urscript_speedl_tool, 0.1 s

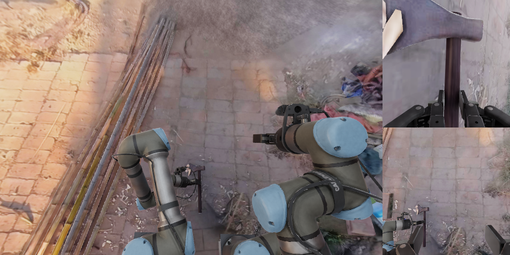R 274 571 295, 0 89 46, 100 2 -4, 87. L 42 1299 328, 79 61 11, 61 -79 -2, 25. Camera 1353, -1 86 52, 100 1 0

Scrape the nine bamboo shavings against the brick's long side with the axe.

speedl(in_tool([0.000, 0.000, 0.000, 0.00, 0.00, 0.00]), a=5) # right
rq_move(1) # right
speedl(in_tool([0.014, -0.090, -0.106, 0.00, 0.00, 0.00]), a=5) # left
rq_move(254) # left
